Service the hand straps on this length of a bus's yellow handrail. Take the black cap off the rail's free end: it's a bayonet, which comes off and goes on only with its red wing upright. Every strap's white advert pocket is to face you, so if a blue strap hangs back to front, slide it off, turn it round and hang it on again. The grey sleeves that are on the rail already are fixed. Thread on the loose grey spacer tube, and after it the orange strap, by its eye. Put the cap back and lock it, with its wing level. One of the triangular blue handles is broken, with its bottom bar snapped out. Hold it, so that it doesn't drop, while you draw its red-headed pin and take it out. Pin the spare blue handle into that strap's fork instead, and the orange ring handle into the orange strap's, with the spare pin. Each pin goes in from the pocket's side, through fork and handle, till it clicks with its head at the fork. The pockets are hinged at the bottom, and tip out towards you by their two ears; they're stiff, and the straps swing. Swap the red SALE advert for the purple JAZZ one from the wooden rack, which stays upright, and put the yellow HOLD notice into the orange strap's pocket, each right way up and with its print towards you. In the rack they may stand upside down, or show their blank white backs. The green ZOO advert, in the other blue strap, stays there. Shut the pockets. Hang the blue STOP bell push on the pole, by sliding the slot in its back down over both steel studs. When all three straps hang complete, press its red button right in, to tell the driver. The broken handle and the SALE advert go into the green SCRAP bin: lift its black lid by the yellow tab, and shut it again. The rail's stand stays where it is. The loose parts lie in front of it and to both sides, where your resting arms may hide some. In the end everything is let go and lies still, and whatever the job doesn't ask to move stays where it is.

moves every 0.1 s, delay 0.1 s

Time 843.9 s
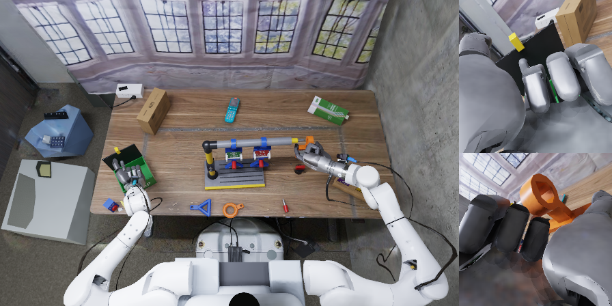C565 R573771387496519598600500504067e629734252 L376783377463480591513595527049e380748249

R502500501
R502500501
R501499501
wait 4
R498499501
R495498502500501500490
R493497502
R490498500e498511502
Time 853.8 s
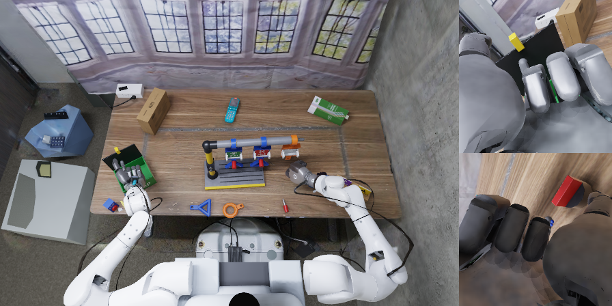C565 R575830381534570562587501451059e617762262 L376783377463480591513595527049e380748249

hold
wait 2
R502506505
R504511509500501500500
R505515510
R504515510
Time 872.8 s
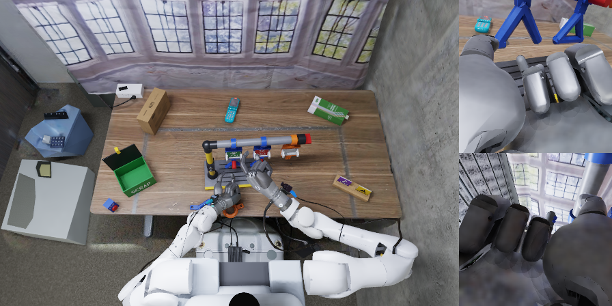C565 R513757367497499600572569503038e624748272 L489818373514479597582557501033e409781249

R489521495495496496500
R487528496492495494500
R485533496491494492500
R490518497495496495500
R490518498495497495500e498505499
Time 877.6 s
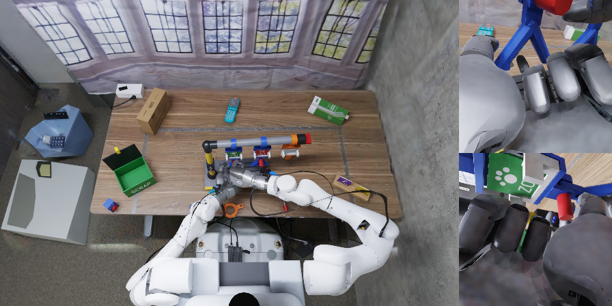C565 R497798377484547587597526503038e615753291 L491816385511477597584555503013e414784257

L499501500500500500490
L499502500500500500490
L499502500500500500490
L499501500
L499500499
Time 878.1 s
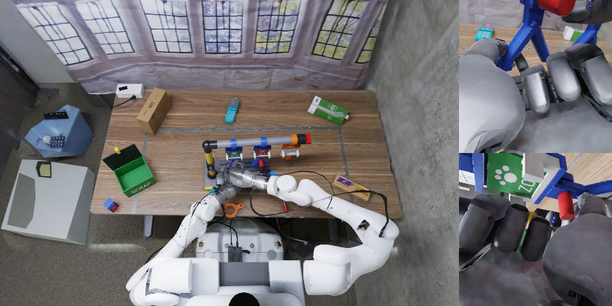C565 R497799377484547587596526504038e615753291 L491816385511476596584555504013e414784257

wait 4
R501500501499499499500
R501501502
R502500503500499499463
R501501501499499499463
R501500500499500500487
R501500500500500500487
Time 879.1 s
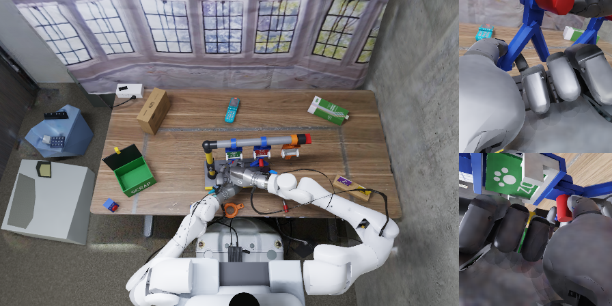C565 R497799377483548586597525505016e615753292 L491816384511476596584555504013e414784257

R501501500500500500487
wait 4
R500500498
R501500495
R501500492
R500501491
R499501490 L498500502
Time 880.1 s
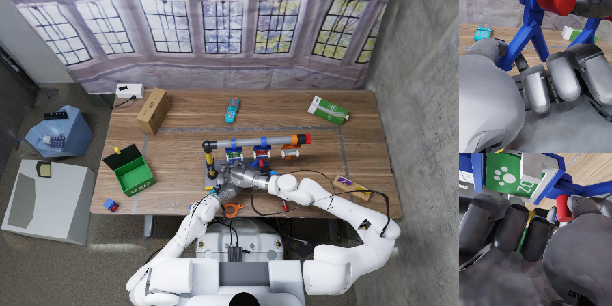C565 R498799376484548587597525504016e616752291 L492816384512476596584554503013e414784257

R498501489499498500490 L497500502
R496502488498497500490 L496501502
R495502487497496500490 L496501503
R495502485497496500490 L495501503
R494503483497496500490 L495501503
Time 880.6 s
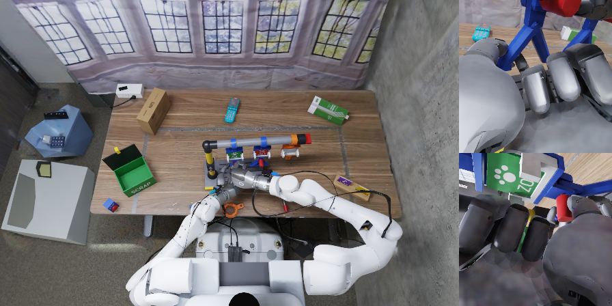C565 R499798375483548586597525505016e617751290 L492815384513476596584554502013e414784257

R493503482496497500490 L495501503
R496503486497498500490 L498501501
R497503486
R497503485
R496503485
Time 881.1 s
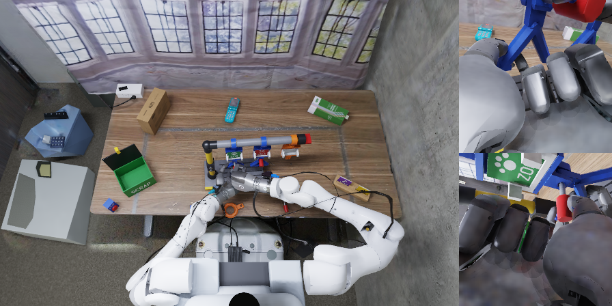C565 R498798370482550585597525506016e618750289 L491816384512476596584554503013e414784257

R496504485
R495504486 L498500501
R495504486 L497500502
R494504487 L497500502
R494504487 L497500502
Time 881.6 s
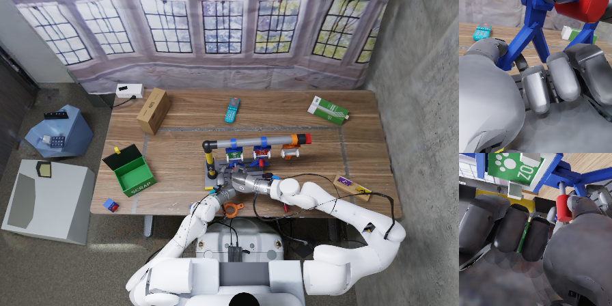C565 R499798370482550585597525506016e618750288 L492816384512476596584554503013e413784257

R494504487 L496500502
R494504487 L496500502
R494504487 L496500503
R494504488 L496500503
R494504488 L496499500497500503490
R494504487 L495498498493501505490
R494504488 L495497496492501506490
R494504488 L496496496492502506490
R495504489 L499497498495501503490
R495504490 L500497501
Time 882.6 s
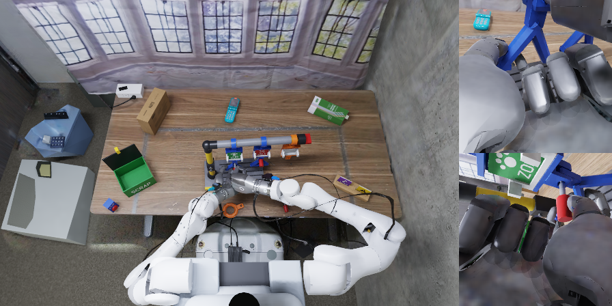C565 R498798368481550584597525507016e618750288 L489816382515490598579561494013e412783260

R497504493 L503497500
L504496500
L504496500
L504495500
L503496500
L503496500
R500499497 L503496500
R500499495 L503496500
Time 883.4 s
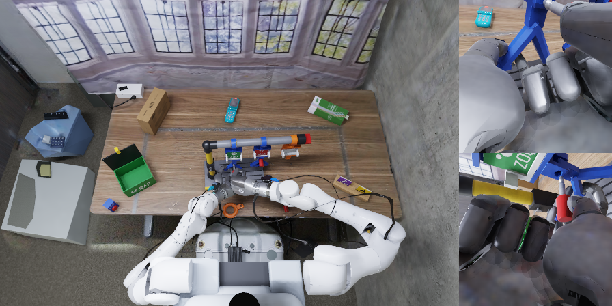C565 R497799367481551584597525507016e618750288 L489816382515490598579561494013e412783260

R500500493 L503497500
R499500491 L502498500
R498500492 L501498501
R498501494 L500498501
R498501495 L500498501
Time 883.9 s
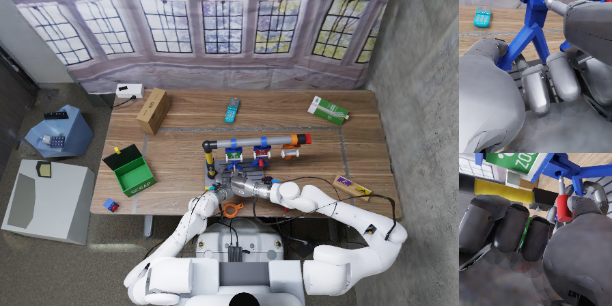C565 R498799365481551584597525507016e619750287 L490816382516490598579561493013e412783260

R498501495 L500498501
R498501496 L500498501
R498501496 L500498501
R498501496 L500498501
R498501496 L500498501
R498501496 L499510500
R498501496 L499521499
R498501496 L495524485496496496490
L490522472491493492490
R502498503 L485514465491491491490
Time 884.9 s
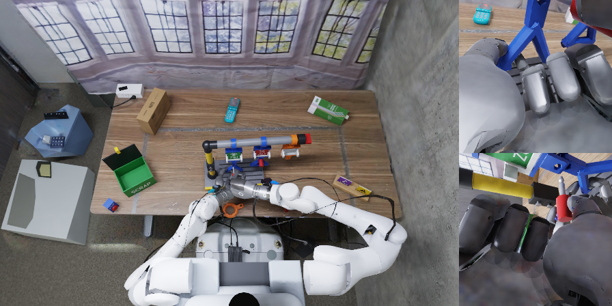C565 R497800363480552583596525508016e619750287 L490820379513491599582557495013e412783256

R502499503 L479507466492490493490
R501499502 L479506468493491495490
R501499502 L475503472496493499490
R501499502 L470501474498494502490
L469502477499494504490
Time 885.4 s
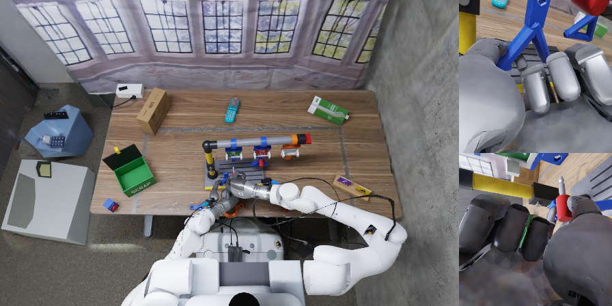C565 R497800363480552583596525508016e619750287 L481820365499499600587548502013e411780240

L469499485503497509490
L470496491507500514490
L475495497509503516490
L481495500508505516490
L485496503508506516490
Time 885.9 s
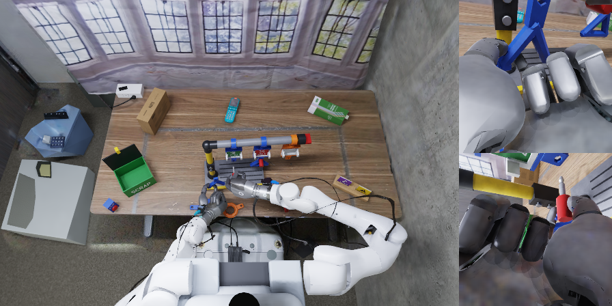C565 R497799364480552583596525507016e619750287 L468815361500484599575565510013e403772234

L488496504509507516490e486490504
L491497503509508516490e487490505
L491499503508507516490
L491499503508507516490
L494499502508508516490
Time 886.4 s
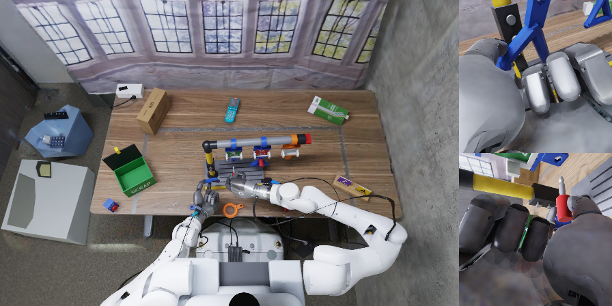C565 R497799364480552583596525507016e619750287 L464810364520469593557581515013e396767238

L494500502508509516490
L494501501507509516490
L493502500507508516490
L493501500508508516490
L493503499507509516490
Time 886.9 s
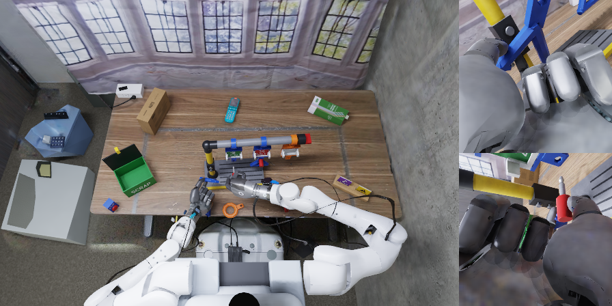C565 R497799364480552583596525507016e619750287 L463807365541463583539590521013e389761242

L492504499507509516490
L491504499507508517490
L490505499507508517490
L489505499507508517490
L488505499507508517490
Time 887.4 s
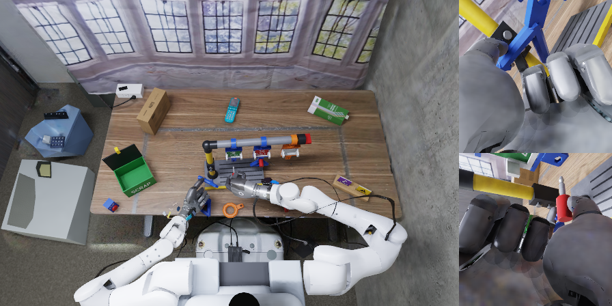C565 R497799364480552583596525507016e619750287 L462807364566467568516594531013e383753248

L488503501508507517490
L488501502508507517490e495490503
L487501504508507516490e496491501
L486500505508506516490
L488499506509506516490
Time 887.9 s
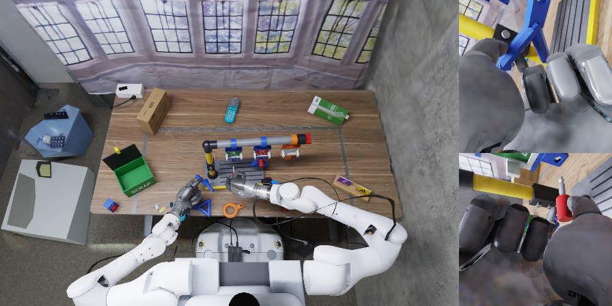C565 R497799364480552583596525507016e619750287 L458806365582478552496589545013e380748250

L490499507509507516490
L489499508509507516490e499497501
L490498509509507516490e500499498
L489499509509506516490
L490500509509507516490
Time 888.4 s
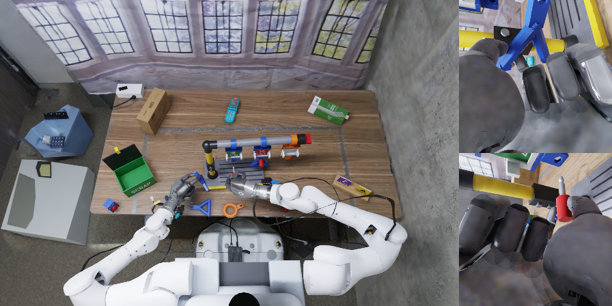C565 R497799364480552583596525507016e619750287 L457805367592493538482579559013e379745252

L492501509508508516490
L492501509508508516490e501501500
L492502508508508516490e502505497
L489501510508506516490
L489502511507506516490
